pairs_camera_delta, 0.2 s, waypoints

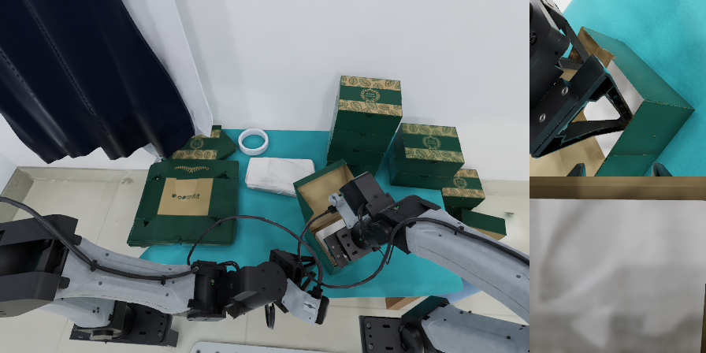R 195 150 710, -9 34 94, 88 -41 24, 95. L 94 186 626, 79 -10 61, -12 95 30, 30. Camera 738, -4 -55 -84

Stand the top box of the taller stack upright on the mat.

R: position x=-6 y=-33 z=-37 rotation rx=+3.0 ry=-1.2 rz=+1.0 grip=-1 | L: position x=+0 y=+0 z=+0 rotation rx=+0.0 ry=+0.1 rz=+0.0 grip=+1
